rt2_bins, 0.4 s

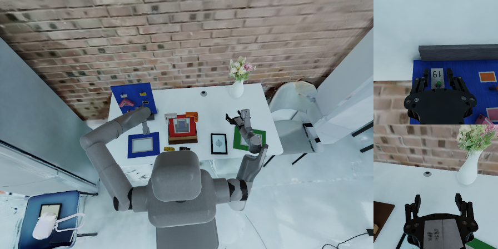R 465 -343 220, 94 21 -28, 22 -98 1, 70. L 603 211 66, 50 2 -87, -4 100 0, 38. Camera -121 -28 1220, 47 -2 -88, -7 -100 -1

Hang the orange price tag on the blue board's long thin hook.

0 128 128 128 128 128 128 0 112 125 156 128 127 128 113
